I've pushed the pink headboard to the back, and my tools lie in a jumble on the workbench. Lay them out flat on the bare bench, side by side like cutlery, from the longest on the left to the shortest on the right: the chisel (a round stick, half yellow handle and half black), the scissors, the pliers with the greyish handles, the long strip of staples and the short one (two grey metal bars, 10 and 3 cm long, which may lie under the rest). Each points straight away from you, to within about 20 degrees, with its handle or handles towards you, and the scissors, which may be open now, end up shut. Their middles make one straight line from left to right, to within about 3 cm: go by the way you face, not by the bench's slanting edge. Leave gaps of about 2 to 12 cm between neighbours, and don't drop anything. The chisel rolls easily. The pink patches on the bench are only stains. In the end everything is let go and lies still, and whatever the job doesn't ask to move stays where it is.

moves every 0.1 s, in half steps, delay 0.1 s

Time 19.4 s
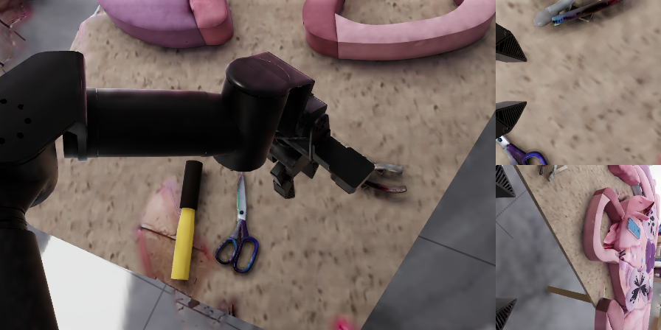C567 R610638273476559577595500530103e587646173 L481697314493599493437490423048e420589289

L608494524527444490500e573568508
L591498513517454489500
L574500504511466489500
L538502504506482494500
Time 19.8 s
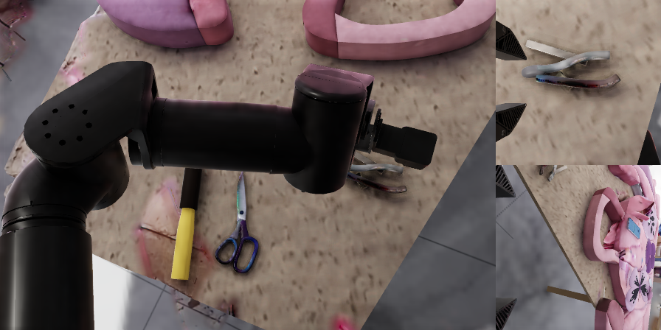C567 R610638273476559577595500530103e587646173 L501696321498599511472510404051e433599291

L518502495
hold
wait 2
L500516504
L498532506
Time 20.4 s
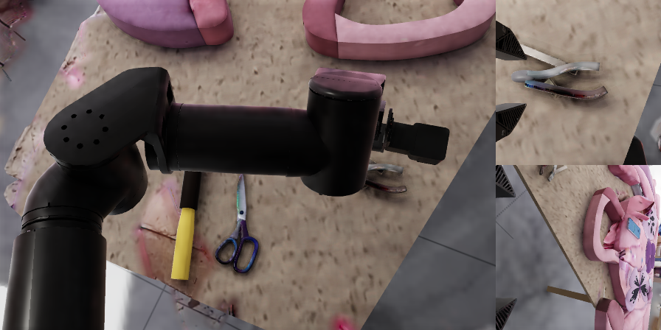C567 R610638273476559577595500530103e587646173 L503697321500599511474510404051e436603290

L496548506500502502500
L496554506
L496554504
L496552504
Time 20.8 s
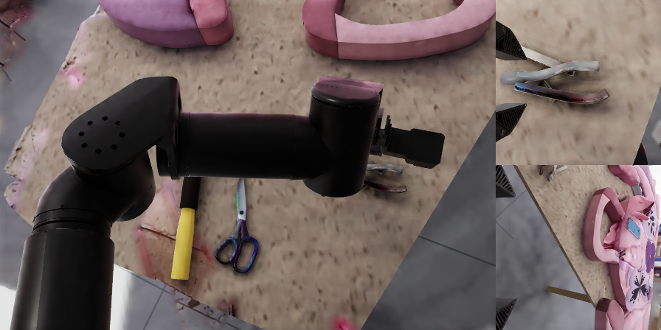C567 R610638273476559577595500530103e587646173 L503706322499599511473510404051e437607289

L498540502
L498530500
L500516500500500500460
L500508500500500500460
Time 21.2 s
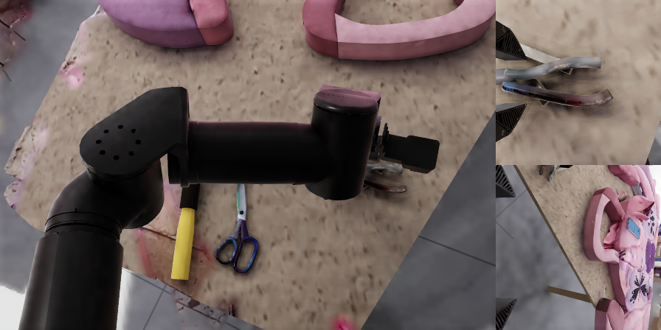C567 R610638273476559577595500530103e587646173 L502712323499599511473510404047e438610289

L500502502502502500460
L500502500502502500467
L498502500500500500467
L496502500500500500467
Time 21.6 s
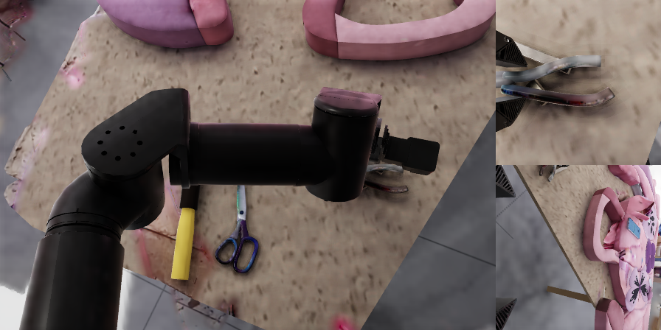C567 R610638273476559577595500530103e587646173 L503712323499599511472510404035e438610289

L496488500
L498476500
L500458504
L502446506e488482505
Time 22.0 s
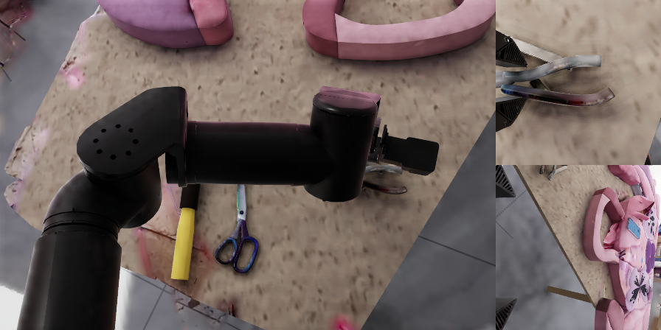C567 R610638273476559577595500530103e587646173 L502709322499599510472509404035e437609289

L502448508e488482505
L504458504
L502474504
L502488506
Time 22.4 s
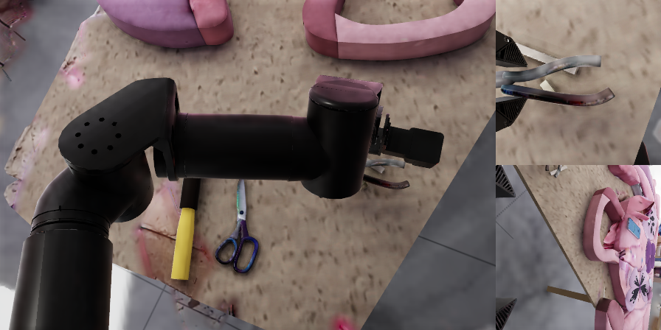C567 R610638273476559577595500530103e587646173 L502701322499599511472510404035e436606290

L500496504
L500496504
L500496504
L500496504
L500496502
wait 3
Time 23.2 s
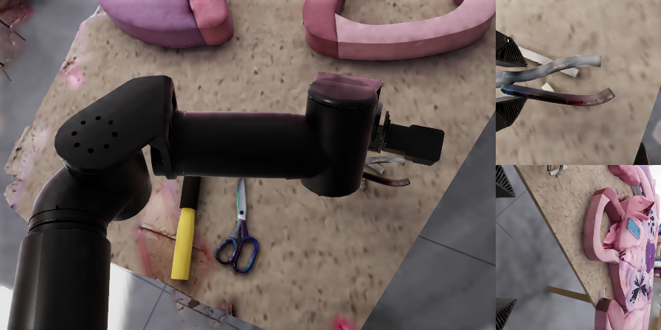C567 R610638273476559577595500530103e587646173 L502701322499599511472510404035e435604290

hold
L488500493498522500490
L473500484498544502490
L451500483498558506490
L447498481498564504490
L445498483500566504490
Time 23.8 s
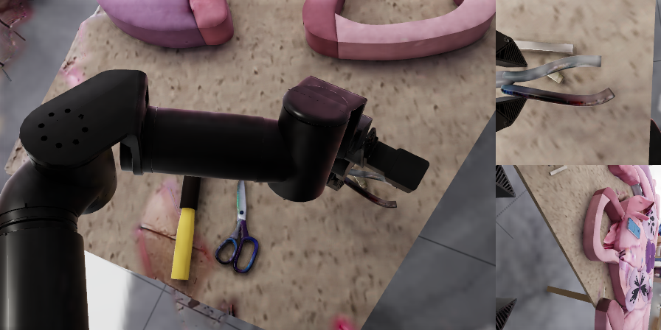C567 R610638273476559577595500530103e587646173 L498701317503600508437508423035e426597290

L443498481500566504490
L445502479500566504490
L445506481500566502490
L449512481500566502490e461486488
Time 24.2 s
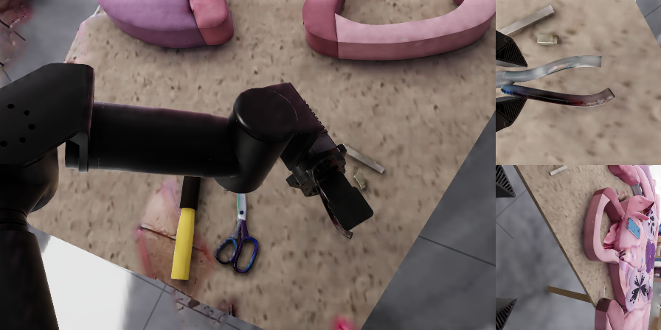C567 R610638273476559577595500530103e587646173 L488701312506600506407508464035e416590288

L449518485500566502490
L459526484500562500490
L465532490502556500490
L478538495500534500490
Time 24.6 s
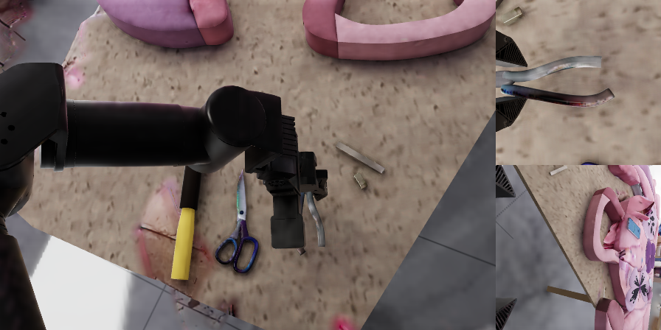C567 R610638273476559577595500530103e587646173 L481706309509599504401509510035e413588287

L488544495500516502490
L496540494500508502490
L499534490
L500520496498500500514
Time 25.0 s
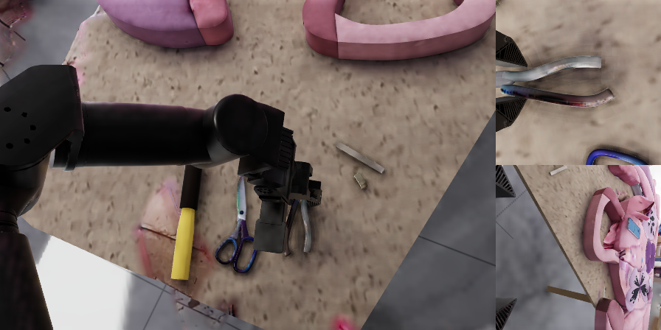C567 R610638273476559577595500530103e587646173 L479712309509600504402508517035e415591288

L500510496498500500513
L498504498500500500511
L500504496
L498504496
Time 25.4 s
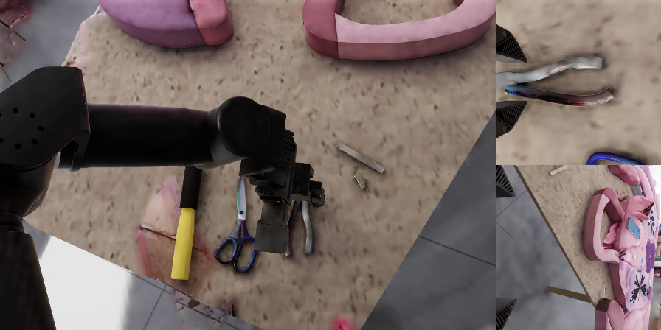C567 R610638273476559577595500530103e587646173 L479713309509600504402508517045e415591288

L498504496
L498502496
hold
hold
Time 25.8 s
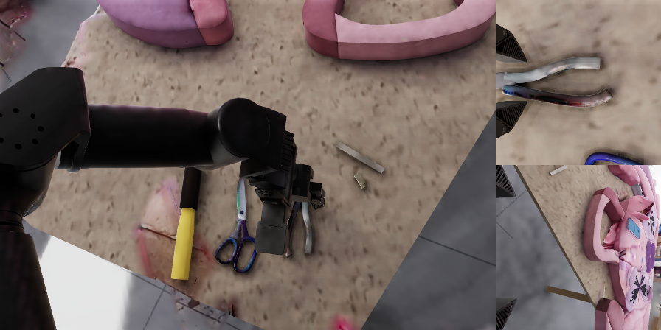C567 R610638273476559577595500530103e587646173 L479713308509600504402508517046e415591288

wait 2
L502476502
L504454502
L519442517498476500500
L532444530496454500500
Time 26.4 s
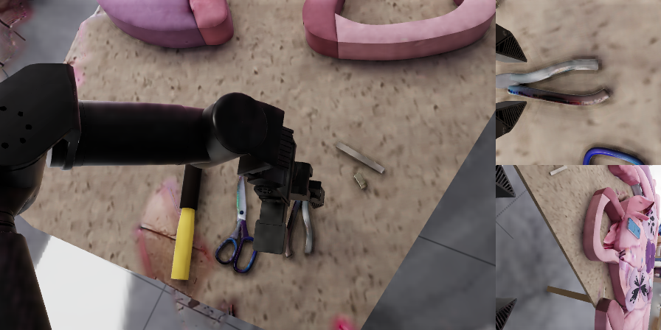C567 R610638273476559577595500530103e587646173 L480707309507600503401507510046e415589288

L549456545496442502500
L559466553494438502500
L569478554494436502500
L571486554496436502500
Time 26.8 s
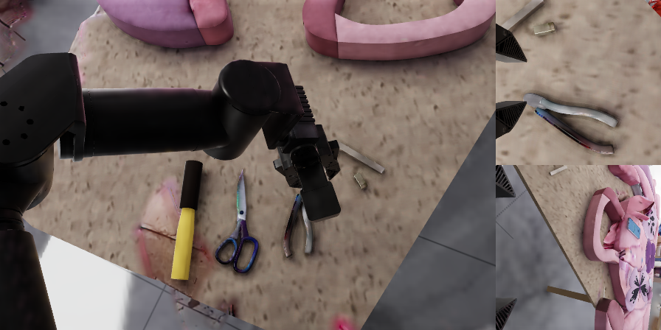C567 R610638273476559577595500530103e587646173 L488700318504600502405505469046e419589289

L573490552496436504500
L573492550496436504500
L565494540498448502500e572540504
L556496531498460502500e562540498
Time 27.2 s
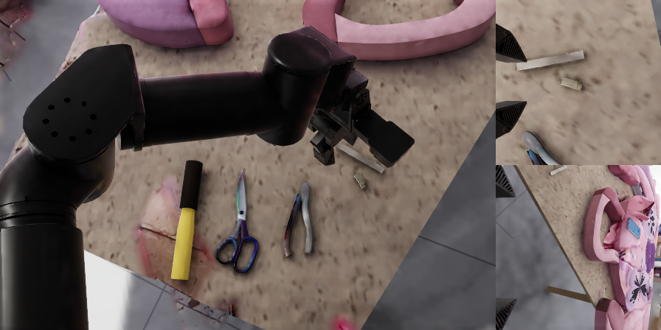C567 R610638273476559577595500530103e587646173 L501698331500600501432500427046e434595291

L535500512498478500500
L520502499498494498500
L506500496
L504498498
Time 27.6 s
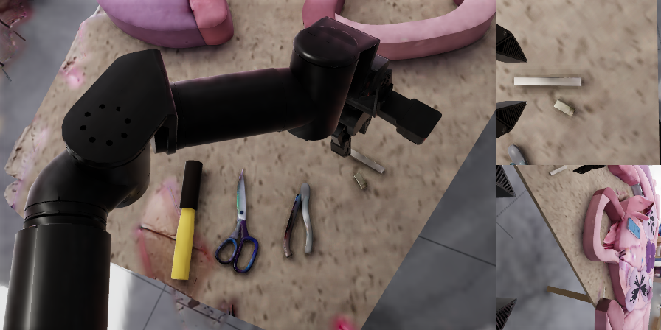C567 R610638273476559577595500530103e587646173 L505698333499600500440499420046e440599291

L506498498
L504498498
L504500498
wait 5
L500516500
L500532502
L498552500500500500492
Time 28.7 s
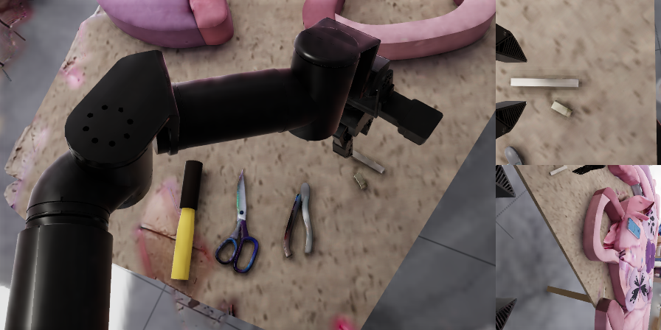C567 R610638273476559577595500530103e587646173 L506700333500600500440500420046e440601290

L496562498500500500492
L496560494500500502494
L498550496e507546490
L500536496e501540490
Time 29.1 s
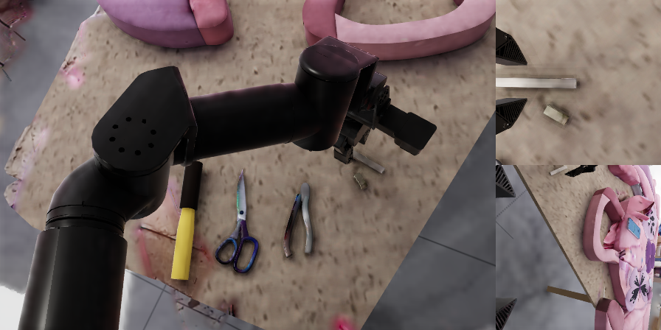C567 R610638273476559577595500530103e587646173 L505711334499600501439500421039e442607289

L502530492
L498516496498500498461
L498506500500500500461
L498500502500500500472
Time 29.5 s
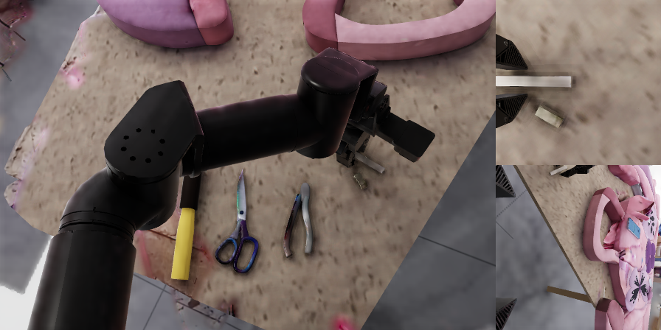C567 R610638273476559577595500530103e587646173 L506714332500600500439500421021e443611288

L496502502500500500489
L496502502500500500488
L496502502500500502488
L496488500
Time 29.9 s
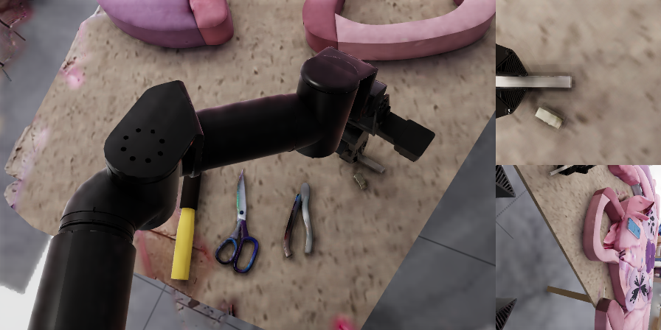C567 R610638273476559577595500530103e587646173 L506714333500600500439500420013e443611288

L498476500
L500460502
L498450506
L500450506e478486503
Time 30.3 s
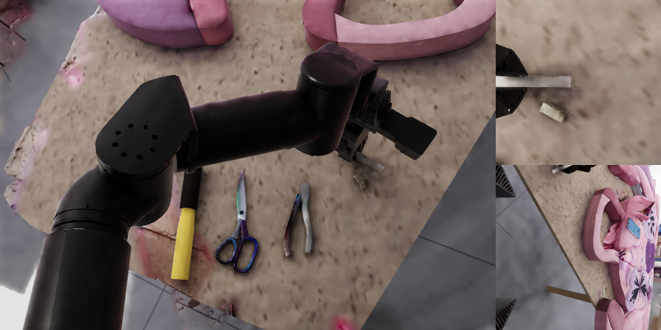C567 R610638273476559577595500530103e587646173 L506710332499600499439499421013e442609289

L500456506e480492503
L502478500
L500492502
L498496504
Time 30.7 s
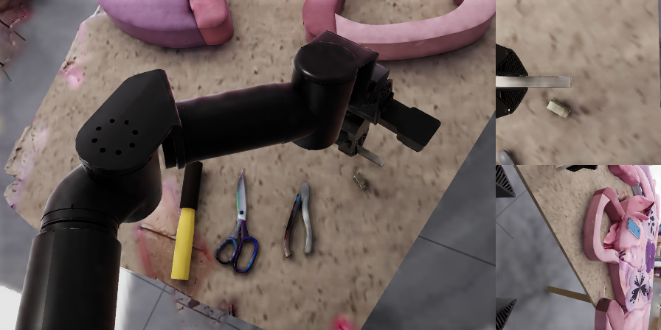C567 R610638273476559577595500530103e587646173 L506703332499600500439499421013e439607289

L500496504
L500496504
L500496502
hold
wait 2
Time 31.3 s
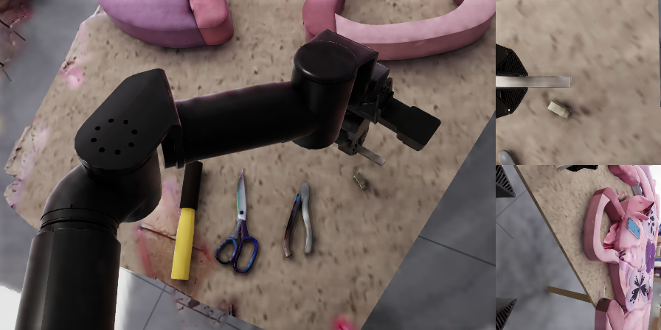C567 R610638273476559577595500530103e587646173 L506703332500600500439500421013e437606290

hold
L493498476500520500490
L487496451500542500490
L476496429500560500490
L471496424500568500490
L469500420500570500490
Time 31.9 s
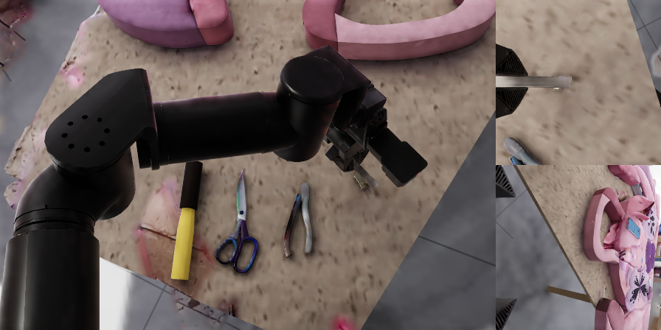C567 R610638273476559577595500530103e587646173 L504702321500600500416500445013e431603290

L469504420500570500490
L471520426500566502490
L474532435500564502490
L483544457498542502490e500518498
